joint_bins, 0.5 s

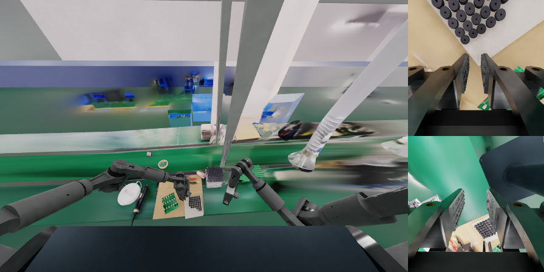R joints -82 106 67 -104 4 106 153, 312 -145 190, 0 0 -100, -92 39 0, 29. L joints 34 99 10 -53 -68 50 35, 377 135 32, -2 1 -100, -89 45 2, 16. Torso joints 334. Base. Camera 57 0 956, 73 -1 -68, 0 -100 1

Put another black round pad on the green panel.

128 128 128 128 128 128 128 96 124 138 131 146 118 123 151 58 128 128 128 128
